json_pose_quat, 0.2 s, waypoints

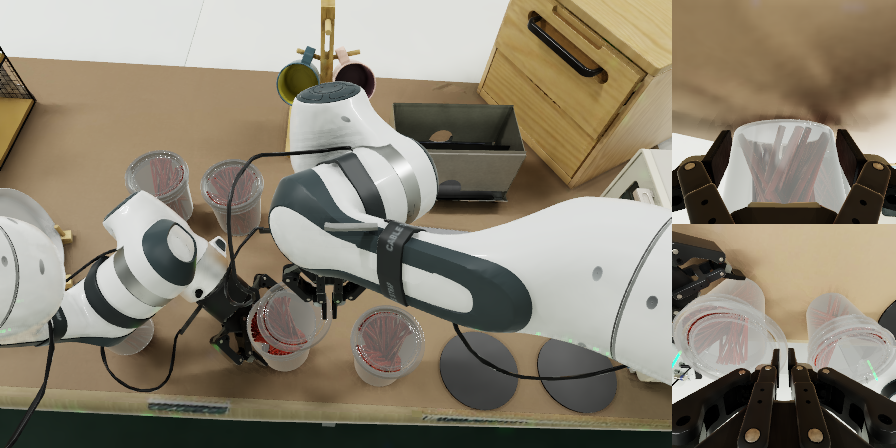R 287 0 158, -32 -4 -95, 7 -100 2, 11. L 283 84 11, -32 -64 -70, 89 -45 1, 83. Camera 2 6 857, 53 -1 -85, 3 -100 4
{"right": {"position": [0.287, 0.000, 0.158], "rotation": [0.015, 0.986, 0.034, -0.163], "gripper": 0.011}, "left": {"position": [0.283, 0.084, 0.011], "rotation": [0.205, 0.787, 0.481, -0.327], "gripper": 0.083}}

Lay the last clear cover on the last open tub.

{"right": {"position": [0.278, 0.018, 0.157], "rotation": [0.005, 0.984, 0.027, -0.175], "gripper": 0.000}, "left": {"position": [0.282, 0.084, 0.011], "rotation": [0.204, 0.787, 0.482, -0.326], "gripper": 0.043}}
